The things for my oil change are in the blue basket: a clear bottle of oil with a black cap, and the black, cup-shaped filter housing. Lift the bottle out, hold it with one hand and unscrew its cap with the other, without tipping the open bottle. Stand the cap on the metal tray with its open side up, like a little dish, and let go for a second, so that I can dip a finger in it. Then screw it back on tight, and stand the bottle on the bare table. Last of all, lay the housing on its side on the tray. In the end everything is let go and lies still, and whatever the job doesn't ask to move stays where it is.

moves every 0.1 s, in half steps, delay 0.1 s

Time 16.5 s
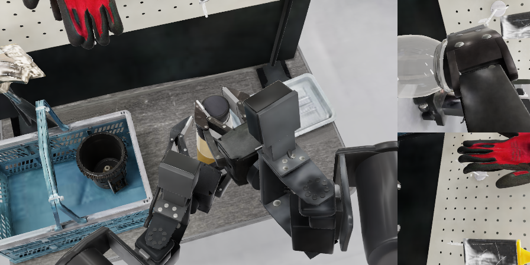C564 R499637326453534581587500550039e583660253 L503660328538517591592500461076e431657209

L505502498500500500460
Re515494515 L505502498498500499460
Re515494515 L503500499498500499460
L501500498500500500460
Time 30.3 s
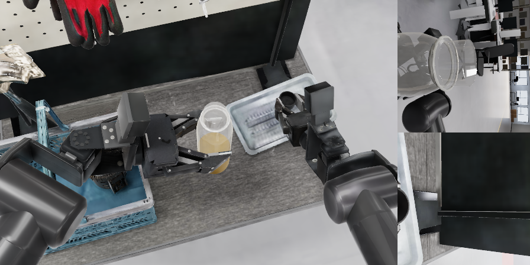C564 R544720374477547585596500526039e576662249 L506661323595524522522502403054e419642232

R499508502
R499514502
R497526501
R497534503e519492527
R497530501e525492528
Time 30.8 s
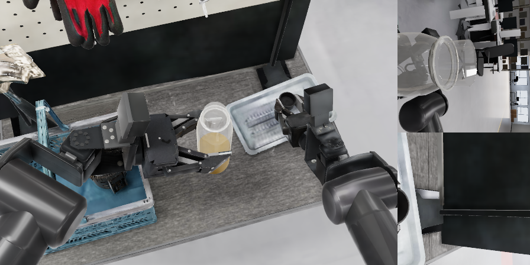C564 R544723375477547585597501526039e576661251 L505661323595524522522502403054e419642232

R504520500
R502510501
R500510500
R498506499e515496511
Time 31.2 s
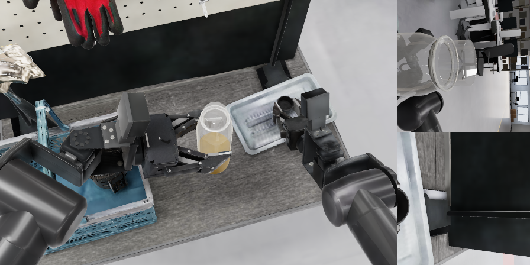C564 R544727375477547585597500526039e579660254 L505661323595524522522502403054e419642232

R496502498e516496509
hold
hold
hold
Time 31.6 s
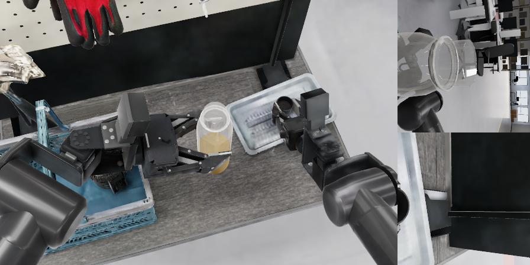C564 R544727375477547585597500526039e581660256 L505661323595524522522502403054e419642232

hold
R500502500500500500525
R500502500500500500525
R501502498500500500520
R501500498500500500506
hold
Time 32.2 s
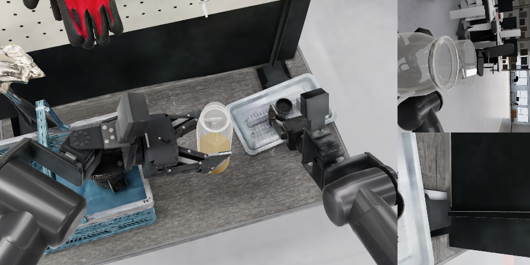C564 R544727375477547585597500526061e581660256 L505661323595524522522502403054e419642232

hold
R501504498
R504498486
R507490477
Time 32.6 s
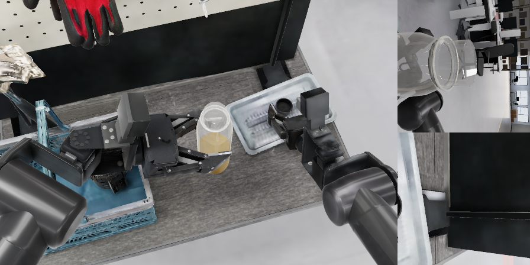C564 R543726375477547585596500526062e581660255 L505661323595524522522502403054e419642232

R513484460
R518480447e559502453
R516486457e555496467
R511496468
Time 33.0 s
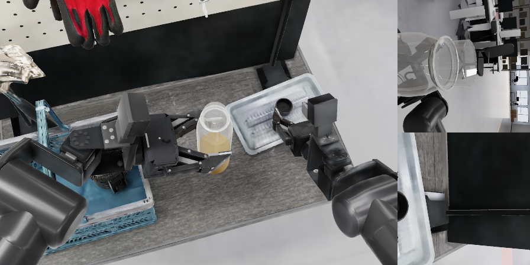C564 R545721368477546586597501525062e588661248 L505661323595524522522502403054e419642232

R504500484
R501504492
R502504496
R502504496
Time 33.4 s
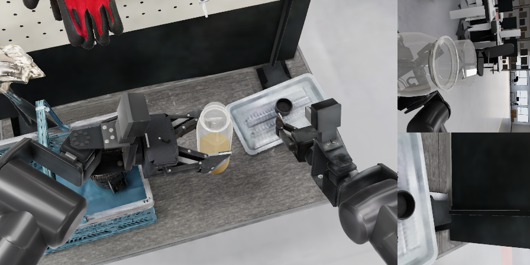C564 R546721366477547585597500526062e591660246 L505661323595524522522502403054e419642232

R502504496
R502504496
R502504496
hold
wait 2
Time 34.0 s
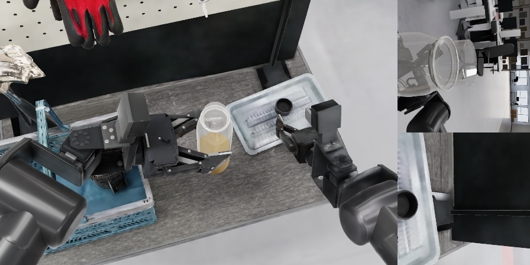C564 R546721365477547585597500526062e591660246 L505661323595524522522502403054e419642232

hold
R497506507
R494510515
R487516531
R481520544
R483516541e479490554
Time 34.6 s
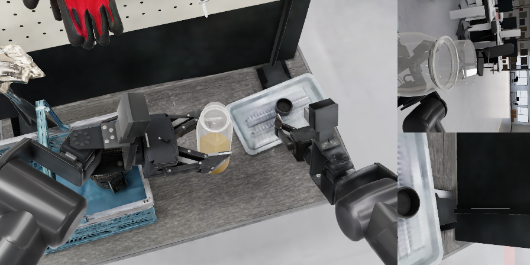C564 R546726368477548585597500526062e589660250 L505661323595524522522502403054e419642232

R484506534e487488547
R492500525
R494498519
R494498510
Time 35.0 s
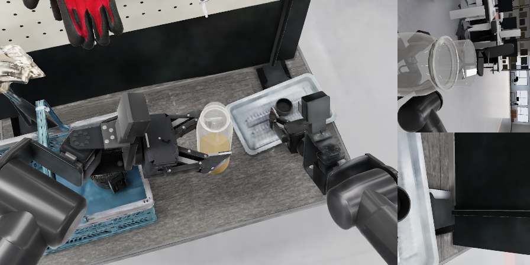C564 R544728374478548585597500526062e585659257 L505661323595524522522502403054e419642232

R493496506
R494496504
R495496502
R496496500
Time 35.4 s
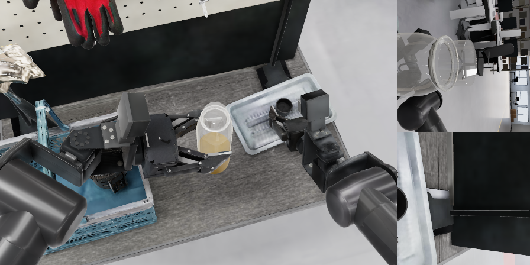C564 R544728374477547585597500526062e585658258 L505661323595524522522502403054e419642232

R496498500
hold
hold
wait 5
R500498500500500500460
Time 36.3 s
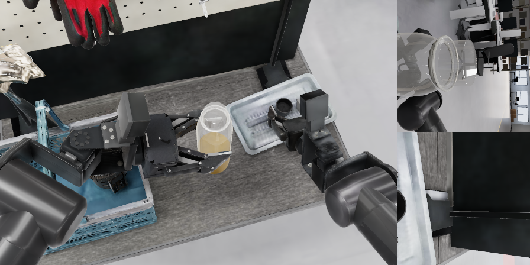C564 R544728374477547585597500526062e585659258 L505661323595524522522502403054e419642232

R500498500500500500460
R500500500500500500460
R502502501500500500463
R502502501500500500463
